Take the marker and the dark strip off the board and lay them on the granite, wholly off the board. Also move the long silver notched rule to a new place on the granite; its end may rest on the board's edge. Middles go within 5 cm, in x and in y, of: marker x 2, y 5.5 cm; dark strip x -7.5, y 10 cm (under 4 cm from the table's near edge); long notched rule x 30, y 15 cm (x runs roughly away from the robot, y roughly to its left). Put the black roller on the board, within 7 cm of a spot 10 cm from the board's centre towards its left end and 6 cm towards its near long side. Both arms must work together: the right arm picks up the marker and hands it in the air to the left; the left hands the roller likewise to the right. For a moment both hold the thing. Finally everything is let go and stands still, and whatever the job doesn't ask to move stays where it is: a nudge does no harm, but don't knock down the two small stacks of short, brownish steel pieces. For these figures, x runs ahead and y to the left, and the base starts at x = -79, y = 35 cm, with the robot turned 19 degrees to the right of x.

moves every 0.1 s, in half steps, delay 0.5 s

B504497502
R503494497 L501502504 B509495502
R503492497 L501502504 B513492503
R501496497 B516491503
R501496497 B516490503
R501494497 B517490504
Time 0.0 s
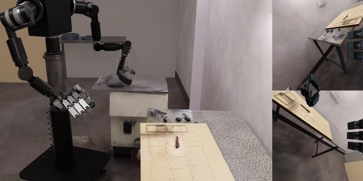C520 R430653599567574497516490598114e330614640 L487668816593536501498507400114e408614858 E500547

B516490503
B517490503
B517490504
B517490504
B517490504
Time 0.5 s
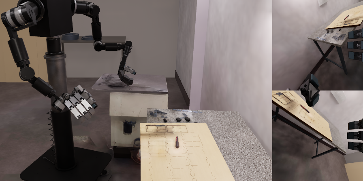C520 R434653595567574497515490598114e334614636 L490668813593536501498507400114e411614855 E500547

B517490504
B516490503
B516490503
B516490503
B517490504
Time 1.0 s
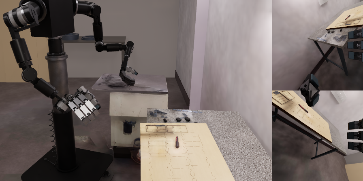C520 R440653591567574498515490598114e339614632 L494668810593536502499507400114e414614851 E500547

B517490504
B517490503
B517490503
B517490503
B517490504
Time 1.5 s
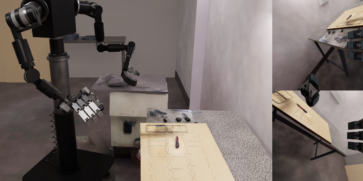C520 R445653587567574498514490598114e344614627 L498668806593536503500507400114e418614847 E500547

B516490504
B516490504
B516490504
B517490503
B517490503
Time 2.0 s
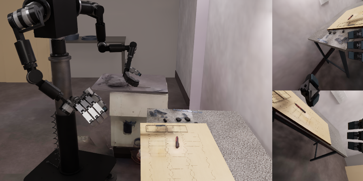C520 R451653583567574499513490599114e349614622 L502668803593536503501507400114e421614843 E500547

B517490504
B517490504
B516490504
B516490503
B516490503
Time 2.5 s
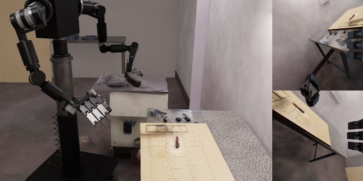C520 R456653580567574499512490599114e355614618 L505668799593536504502507400114e424614839 E500547

B517490503
B517490503
B517490504
B517490504
B517490504
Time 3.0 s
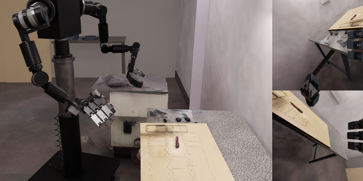C520 R462653576567574500512490599114e360614613 L510668796593536505502507400114e428614834 E500547

B517490504
B516490503
B516490503
B516490503
B517490503
